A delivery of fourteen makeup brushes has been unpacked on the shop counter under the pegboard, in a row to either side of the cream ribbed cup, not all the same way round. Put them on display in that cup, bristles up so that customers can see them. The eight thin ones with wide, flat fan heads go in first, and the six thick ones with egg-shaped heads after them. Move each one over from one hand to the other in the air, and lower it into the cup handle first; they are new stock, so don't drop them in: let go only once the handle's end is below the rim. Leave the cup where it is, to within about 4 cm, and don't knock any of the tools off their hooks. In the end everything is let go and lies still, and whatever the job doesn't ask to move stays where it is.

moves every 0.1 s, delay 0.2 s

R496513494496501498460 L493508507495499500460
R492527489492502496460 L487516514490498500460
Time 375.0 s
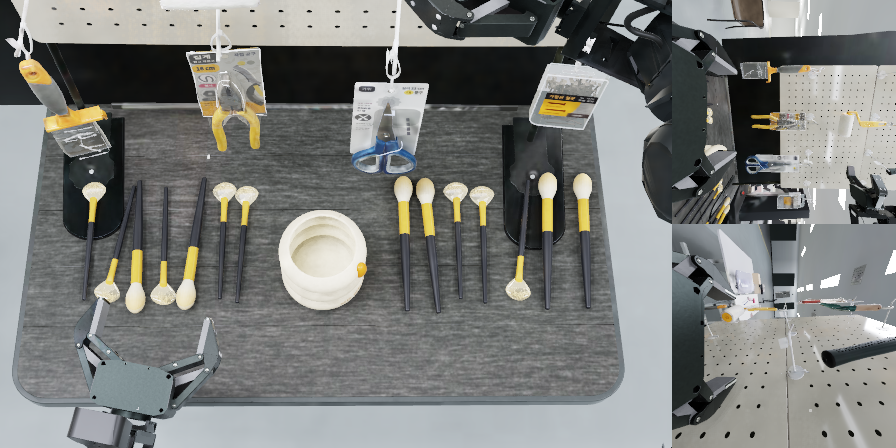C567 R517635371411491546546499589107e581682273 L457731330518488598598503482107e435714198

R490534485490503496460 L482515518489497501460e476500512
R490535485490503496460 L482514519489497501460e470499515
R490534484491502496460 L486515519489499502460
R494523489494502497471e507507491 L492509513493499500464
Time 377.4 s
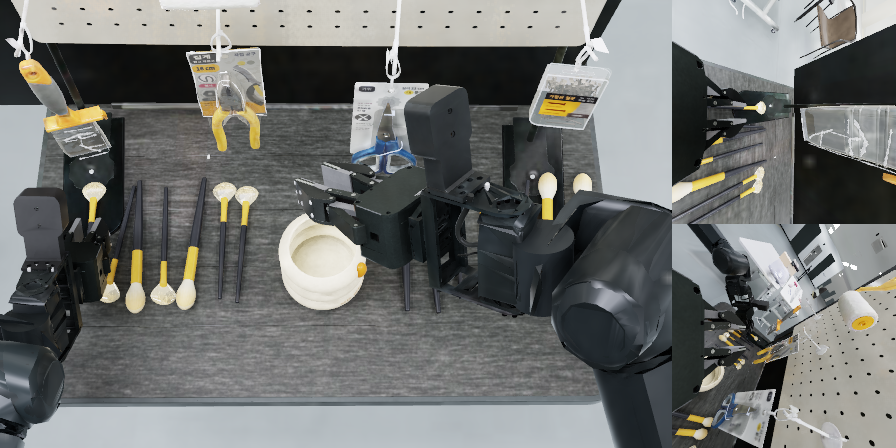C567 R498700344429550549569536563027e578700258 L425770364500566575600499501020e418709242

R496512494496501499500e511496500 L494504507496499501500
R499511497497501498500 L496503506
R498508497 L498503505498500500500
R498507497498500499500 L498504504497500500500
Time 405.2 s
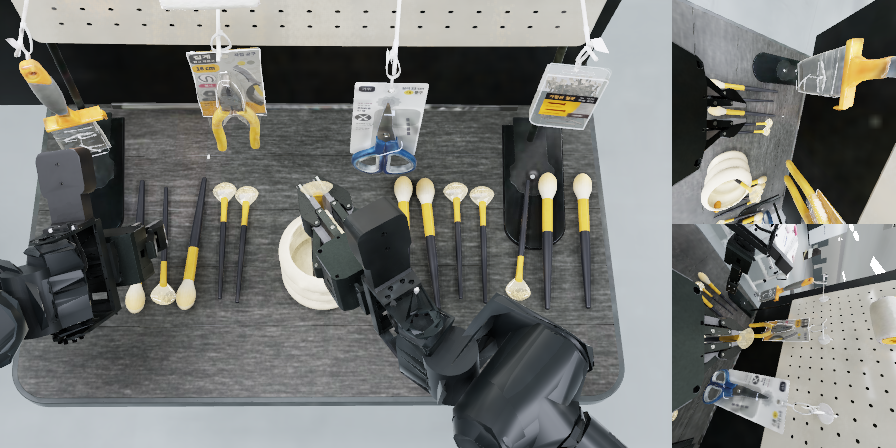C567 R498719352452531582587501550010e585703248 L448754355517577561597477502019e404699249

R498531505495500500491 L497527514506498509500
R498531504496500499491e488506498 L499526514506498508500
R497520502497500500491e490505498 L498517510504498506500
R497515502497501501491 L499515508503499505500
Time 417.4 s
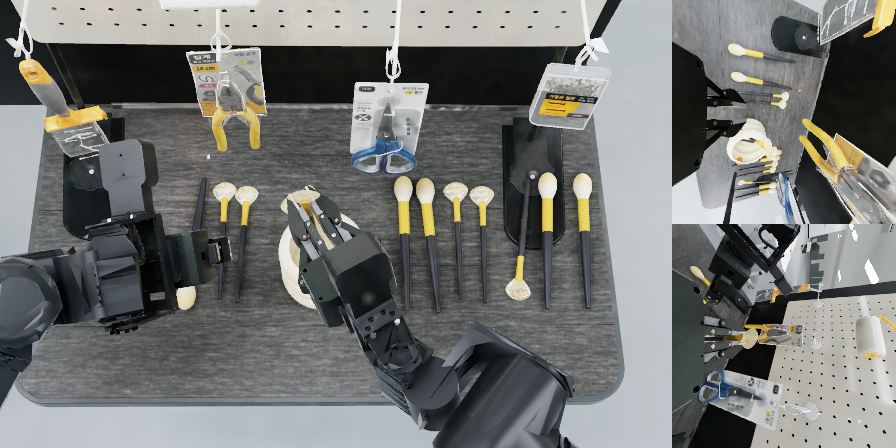C567 R496714350457524587589497545009e584706244 L468749348526584549595470501018e410699255

R504532509491502504492 L493527510505498510500
R503532507492502503492 L494525512505498509500
R501534505494501502492 L495526515506499509500
R502535504494501501492 L494527514505499509500
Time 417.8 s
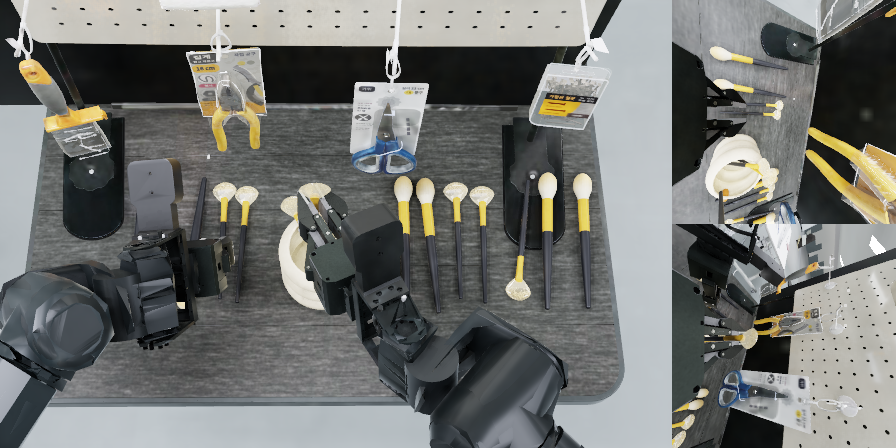C567 R497725353458532585590509542009e579708244 L467759353514581556598483501018e413701255

R501525502496501500492 L495519509503499507500
R500519501497500501492 L495515508502499506500
R500519501497500501492 L495514510503499505500
R501519501497501500492 L495514508502499505500
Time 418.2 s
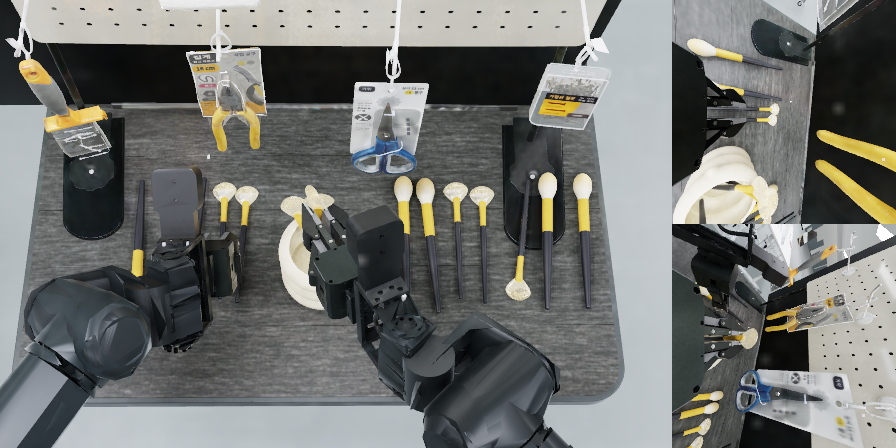C567 R497736354457536583590512541009e577709244 L466767358507579561600491500018e418702257

R499514501498500501492 L495512506502499505500
R499511501 L495509506502499504500
R500510501498501500492 L495508504501499503500
R500509501 L494507503501499503500
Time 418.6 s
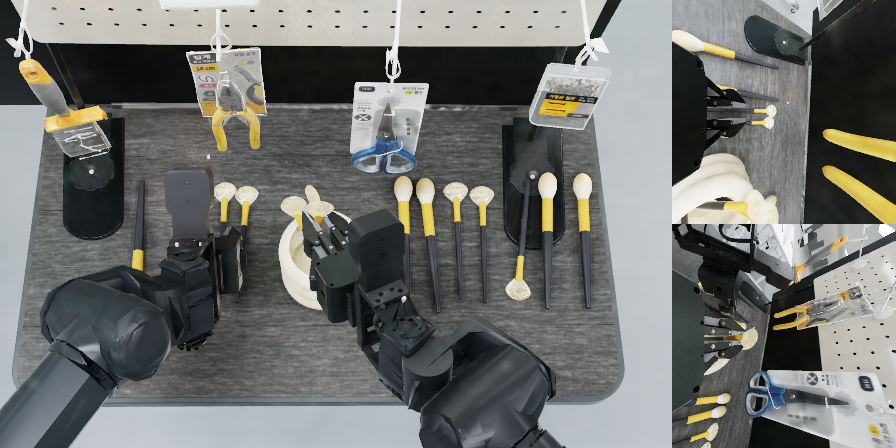C567 R498742355457538582590514541009e575709244 L466771361503577564600496500018e421702259

R500507501e502497505 L495506504501499503500
R500507501499500500492e503497506 L495507503501499503500
R501507502 L495506504501499503500
R501503502 L494505502
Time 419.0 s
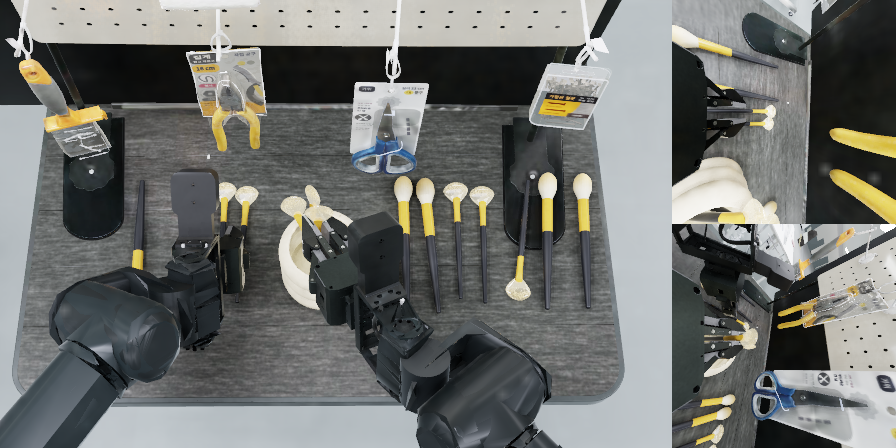C567 R497745355457540581590515540009e575709245 L466773362501576565600498501018e423703260

L495502501
L494502500
L494502500
L494502500
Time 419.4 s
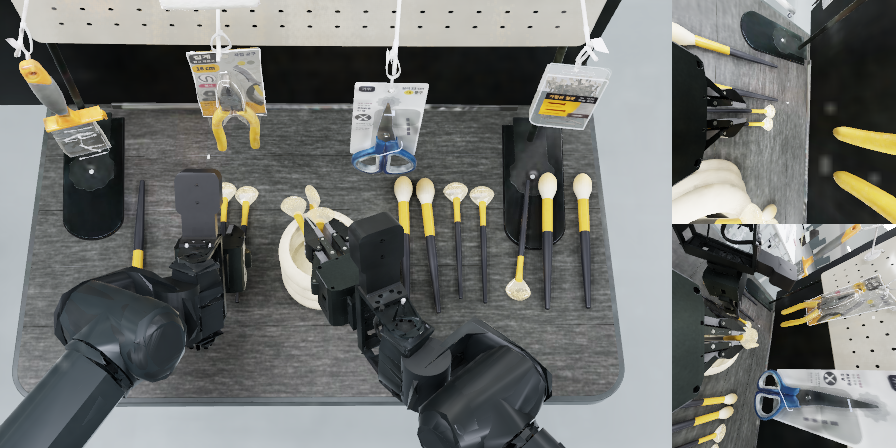C567 R498746355458540581590515540009e575708245 L466774363500576565600499501018e424703260

L494502500
L495501500
L497501500
hold
hold
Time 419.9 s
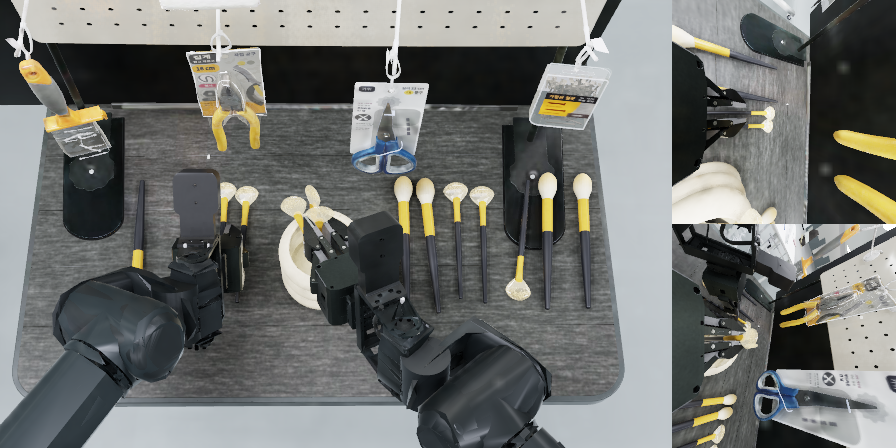C567 R498746355458540581590515540009e575708245 L465774363499576565600500502018e424703260

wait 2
L500503500
L500506500501500500500
L501508499
L502509498
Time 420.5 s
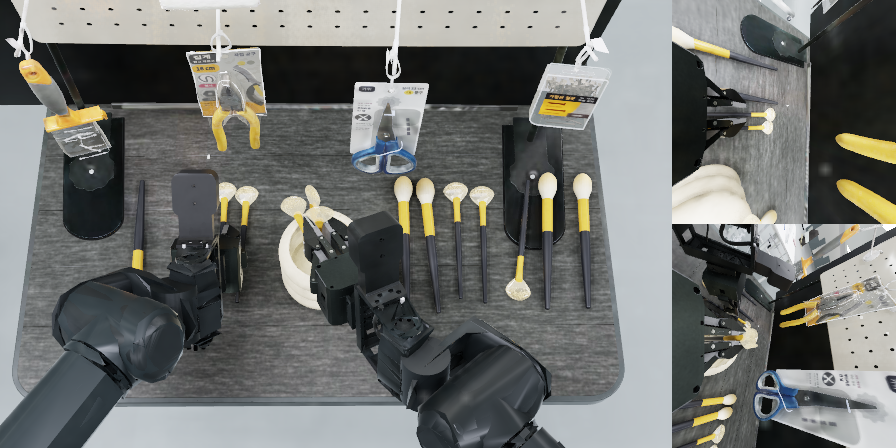C567 R498746355458540581590515540009e575708245 L465775363499575566600500502018e424703260

L502509499501500500500
L502508499
L502508498
R500500500500500501528e505497504 L501504498500500500481
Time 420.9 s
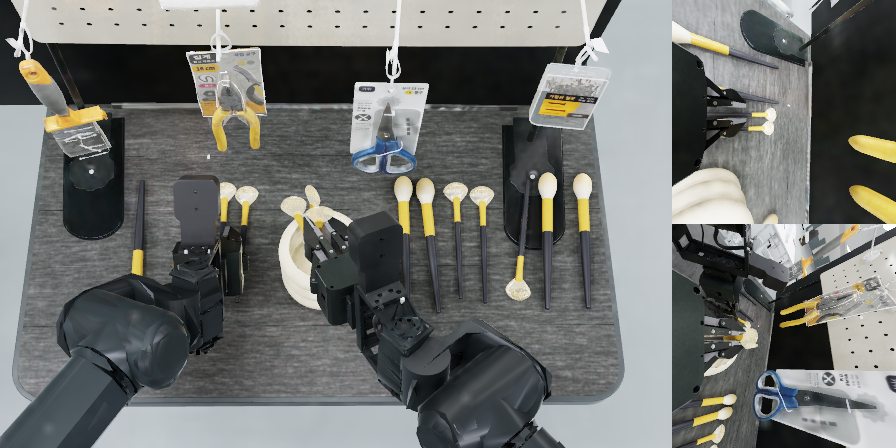C567 R498746355458540581590515540009e575708246 L465778363498574567600500502018e426703260

R500500500500500501528e505496505 L501501499500500500481
R502502500499500499522 L501500500500500500490
R501501500499500500507 L501500500500500500494
L501500500500500500494
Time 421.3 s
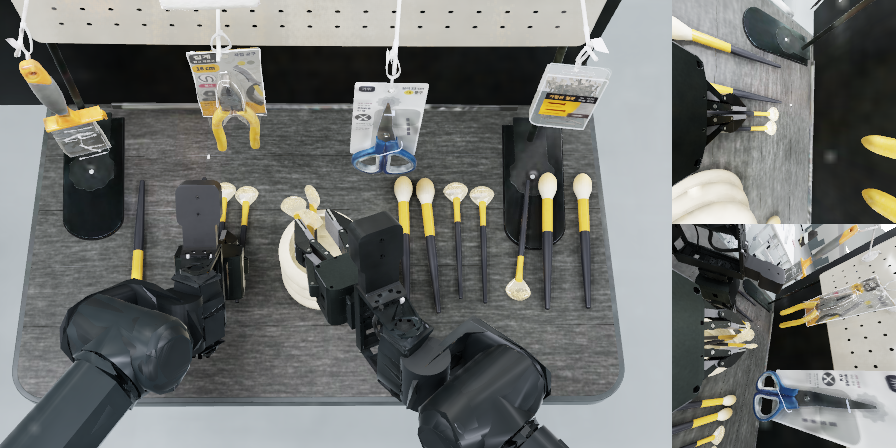C567 R498747355458541581591515540035e576708246 L465779363498574567600500502007e426704259

L501500500500500500494
hold
hold
R502495496 L501488492
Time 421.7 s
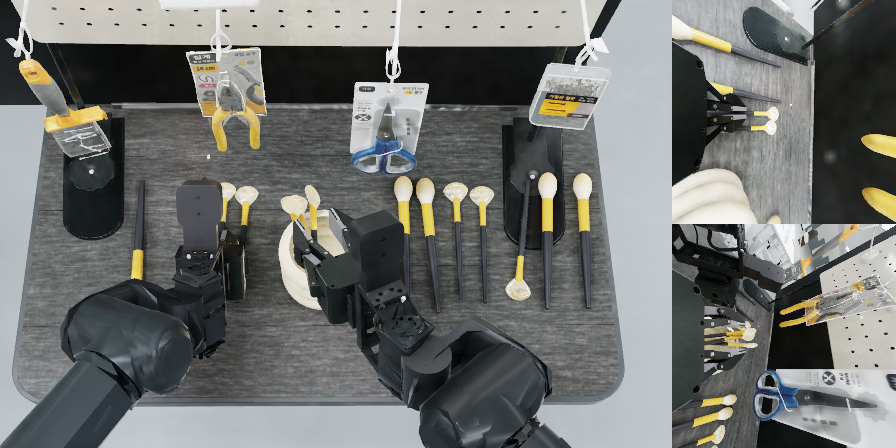C567 R498746355457540581590516540036e577707246 L465779363498574567600500502007e425704259

R504490492 L501476485501500499494
R505486489 L503471479505502497494
R506484489 L503473475507502496494
R505484490499499500500 L505479474506502495494
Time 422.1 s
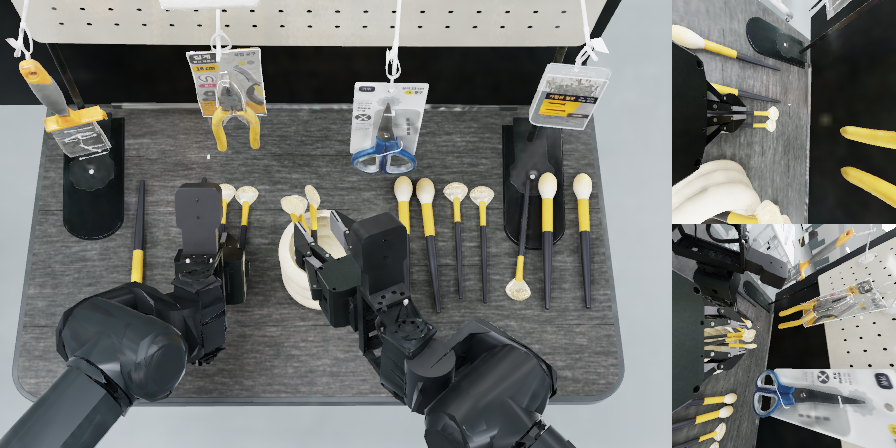C567 R499743353457540581590516540036e579707246 L466771358500572570600499501007e420704255

R503486492498498501500 L506478474508503495494
R503486493498498501500 L506476474509503495494
R503486493499498500500 L506477472509503495494
R501481492497496501500 L509473473512504494494
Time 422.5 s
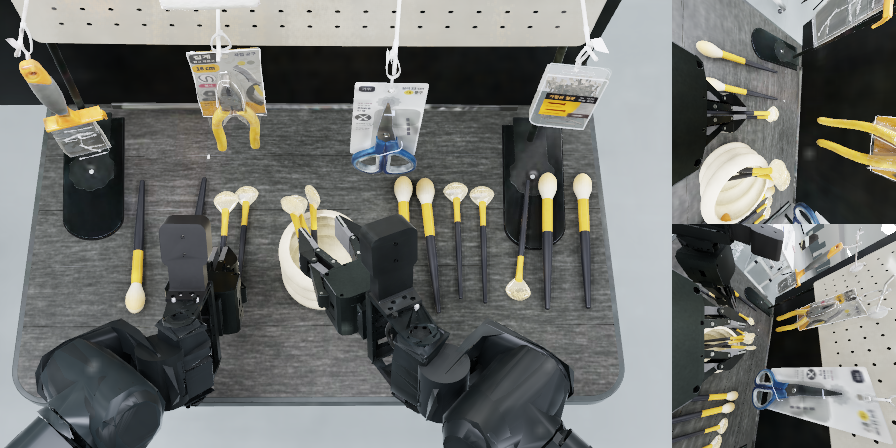C567 R500737349455542579589518541036e584706245 L468761348507563577600492497007e410705244

R499476491495494502500 L512469474514505492494
R499472493496494502500 L515471478514506492494e490501470
R498474494496494501500 L515474483515505492494e496503474
R498476494495494501500 L514474488515504491494
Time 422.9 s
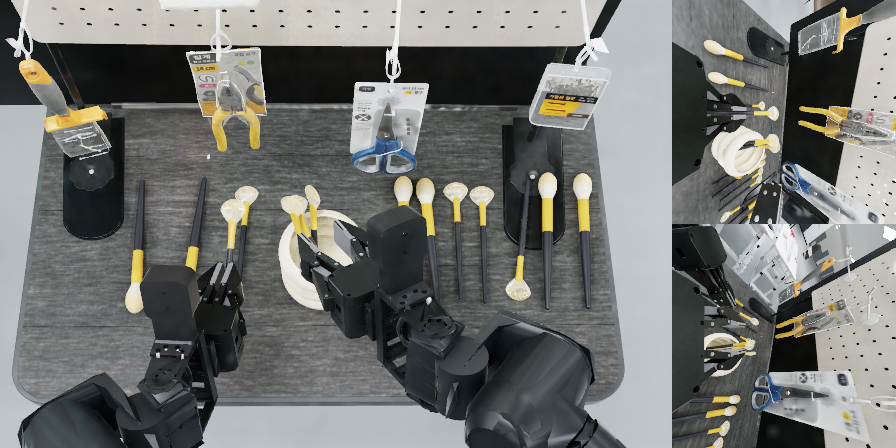C567 R499729345449546572586522547036e588703246 L473748340519545587598484488007e404705233

R499475495496494502500 L516476490514505492494
R499476494496494502500 L516476492515505492494
R498477493495494501500 L516476492515505492494
R498475494495495501500 L516477492514505492494
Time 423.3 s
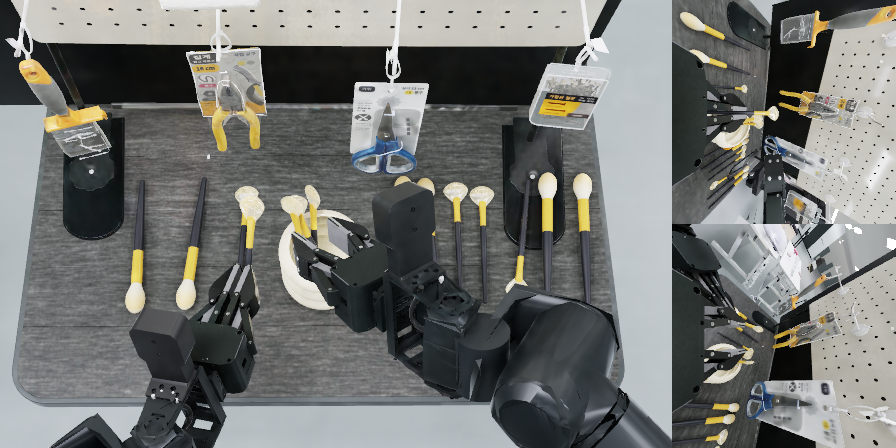C567 R498720340440551562580529553036e591699250 L480735336530518594593475475007e405707226

R499474495496495502500 L516476493515505492494
R499475495496494502500 L516476493515505492494
R499477494496494501500 L515477493514505492494
R499478495496495501500 L514478494513504492494
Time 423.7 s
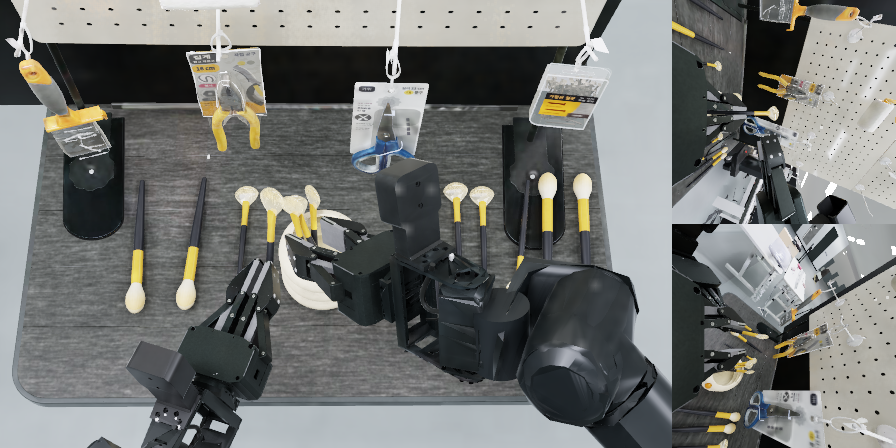C567 R496713337435554553575535557036e592696254 L486725333537496593589472463007e409709224

R499481496496496501500 L512480495512504493494e520509498
R500488499 L507489498507502496494
R500494502 L499497501
L498500501
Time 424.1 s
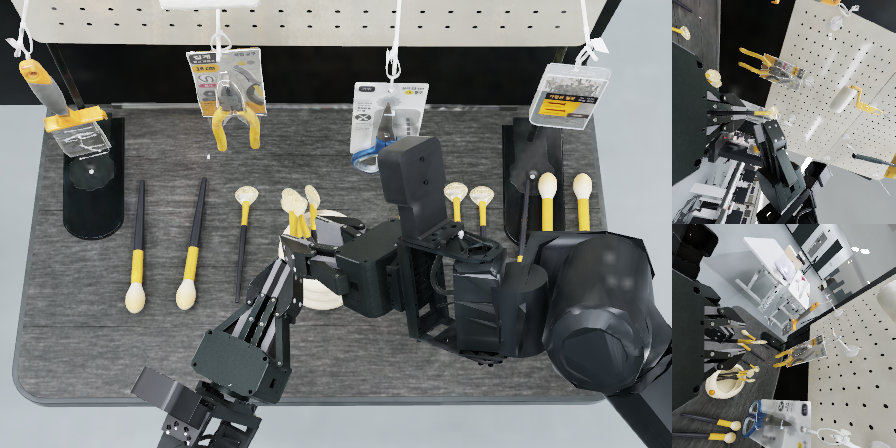C567 R496706335431555547571538559036e592692258 L491717331541478588583470454007e414712224

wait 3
R495504504
R492508507
R490509507
R492508506
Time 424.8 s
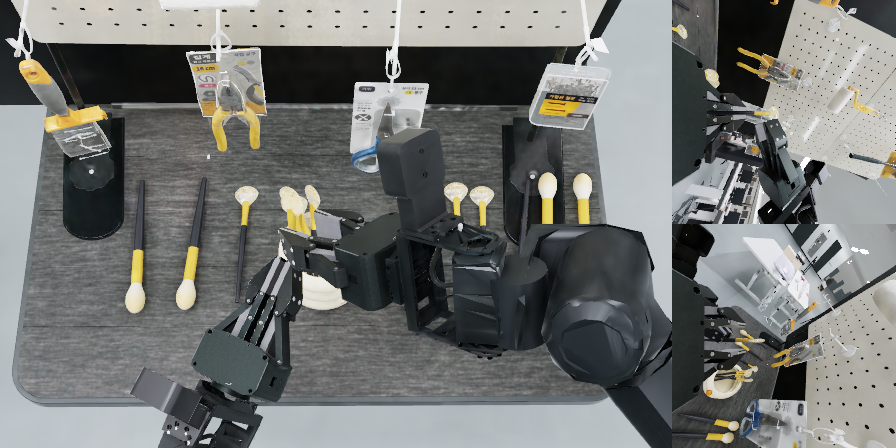C567 R495707337431555547571538559036e591692259 L491718331540478589584470454007e415712223

R493506505
R494505504
R494505503
R495505503
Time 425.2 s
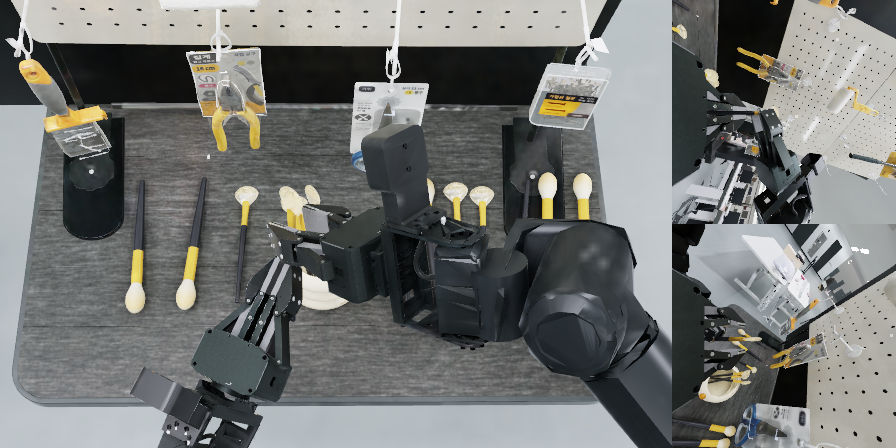C567 R492709339431555547571538559036e588693260 L491717331540478589584470454007e415712223

R495504503
R497503502500499500464
R497502501500499500464
R499501500500500500476
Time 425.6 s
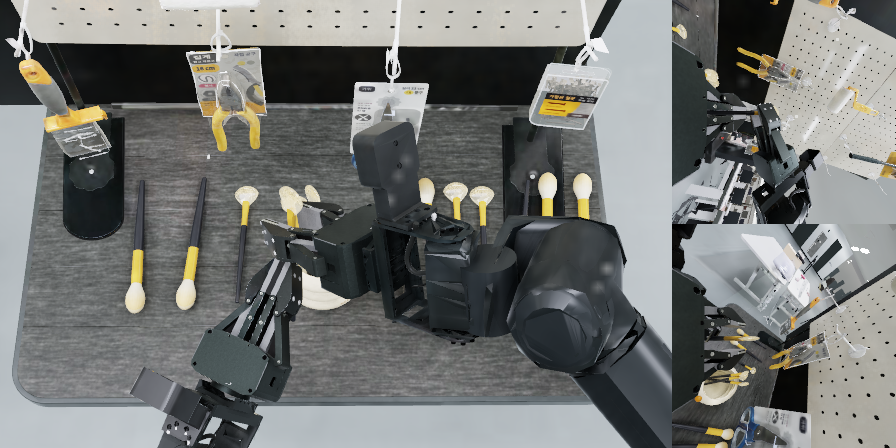C567 R491711340431555546571539559025e587693261 L491717331540478589584470454007e415712223

R499501500500500500494
R499501500500500500494
R499501500500500500494
L500501498500500500514
L499501496500500500513
R502501502503501500494 L489504486500500500510
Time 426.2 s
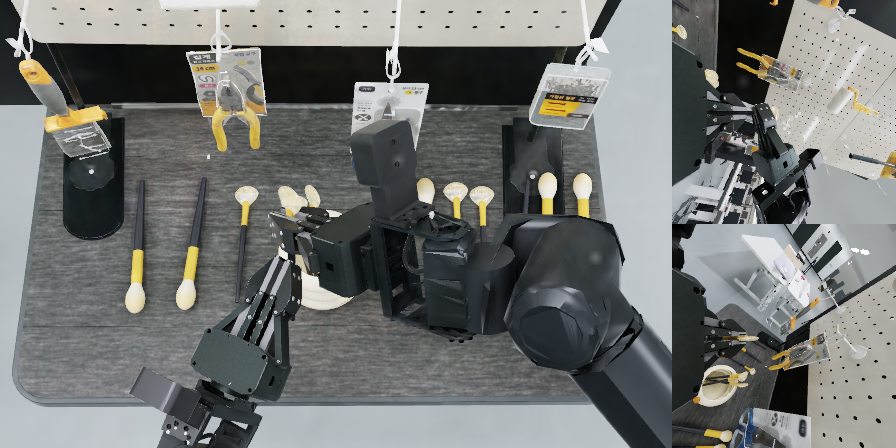C567 R490711341431555546571539559007e587693261 L491718331540478589584470454008e414712222

R503501504506503499494 L478507478
R505502505509504498494 L474520488492498505500
R506502507511505498494 L475528501485496508500
R507503508512505498494 L480525512484496509500
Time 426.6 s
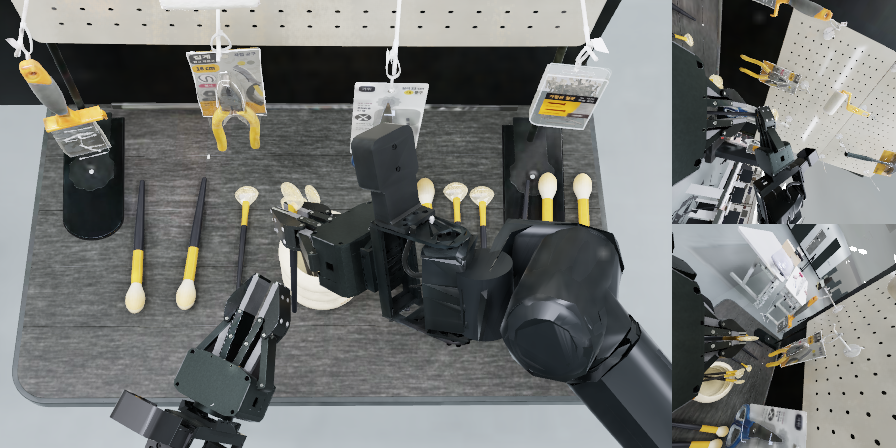C567 R491711343434552554574532559007e588694259 L484722326540483590585470457018e409710220

R507504507513505497494 L484525518484496509500
R507504507513505497494 L486523522484496509500
R506504507512505497494 L486522522484496509500
R506505507512505498494 L486521522484496510500
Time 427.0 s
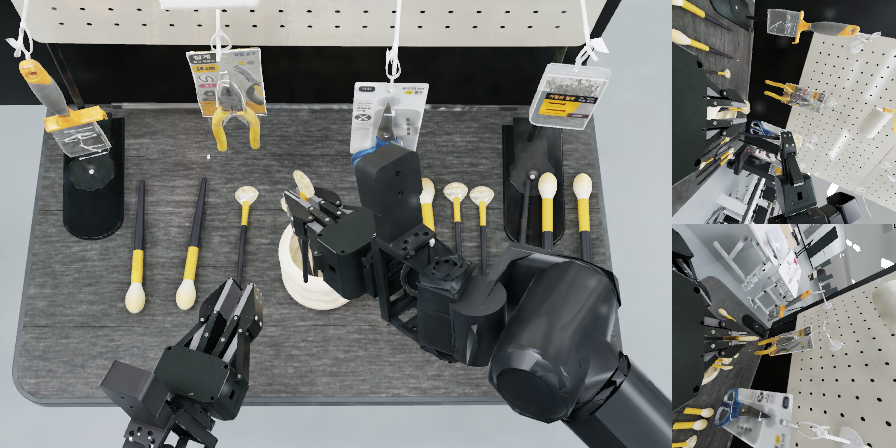C567 R495711348442541570580516557007e589697254 L477736333534515593592473471018e402706222

R507505508512506498494 L486521523484496510500
R506520507508505497494 L487521525485496509500
R505533509505504496494 L488522525485496509500e510502525
R502526504502502497494 L493512517491497505500
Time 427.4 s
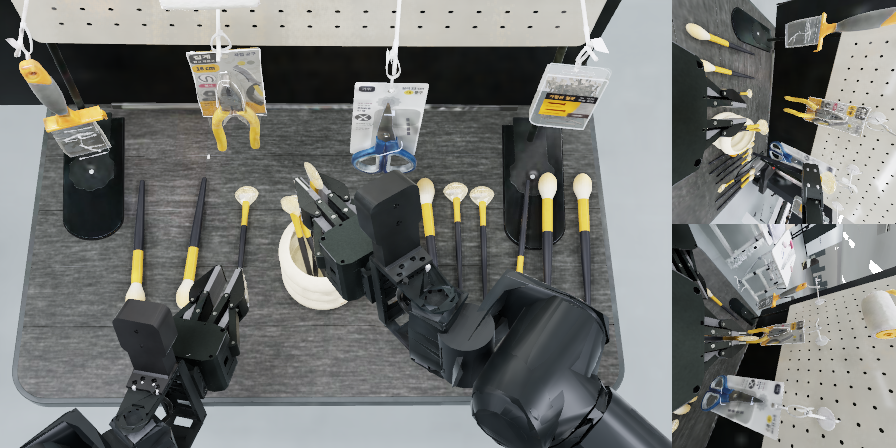C567 R497713352448531580585505553007e589699251 L472745340526538589596480481018e402704229

R499526501498501498494 L495511518493497504500
R498529503496500498494 L495524519488496507500
R499530501495500498494 L497520519490497506500
R500526502496500499494 L501518520491498505500
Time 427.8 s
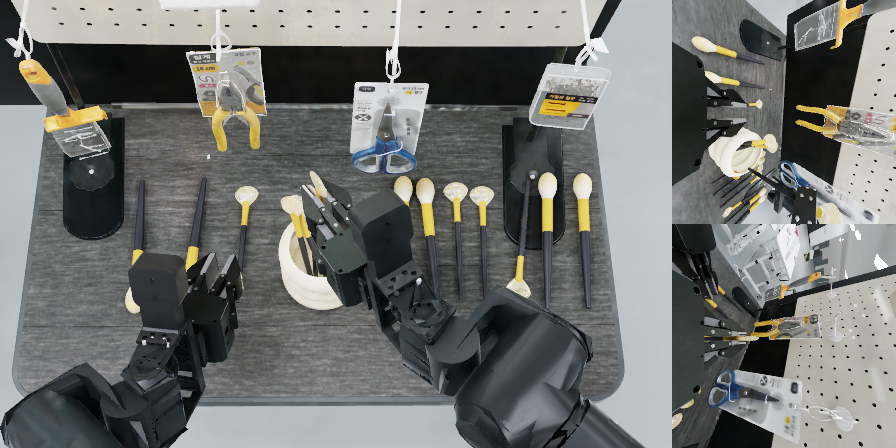C567 R498726354451535580586503551007e586702250 L470755347517556581599487489018e407705238

R499527502496500499494 L501526521489497506500
R499530502495500498494 L503525522490497506500
R498518500497500499494 L502514515494498503500
R499512501498500499494 L502511512495499502500
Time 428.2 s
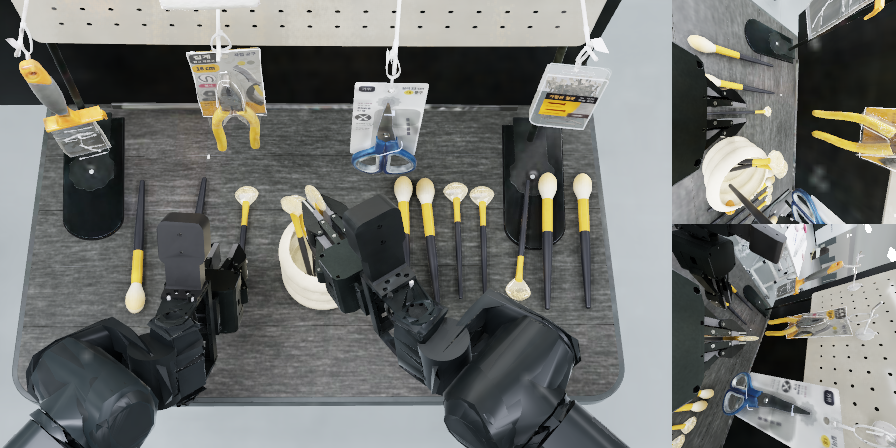C567 R497736355452540578586504551007e584703250 L470764353510567574600493493018e414706247

R500512502 L501514511495499503500
R500514501498500499494 L503513511495499503500
R500511501 L502511510496499503500
R499509500498500500494 L501508509497499502500
